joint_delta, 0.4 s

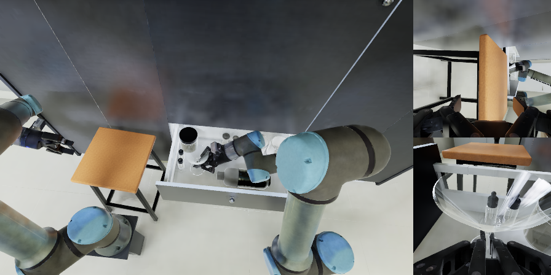R joints 108 -66 132 -166 -38 102, 323 82 259, -15 78 -61, 98 18 0, 8. L joints 134 -71 105 -71 -133 -113, 293 601 361, 4 -91 -42, -3 -42 91, 88. Camera -104 19 1160, 54 3 -84, 10 -99 3

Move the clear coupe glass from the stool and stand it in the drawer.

R500503499497500500532
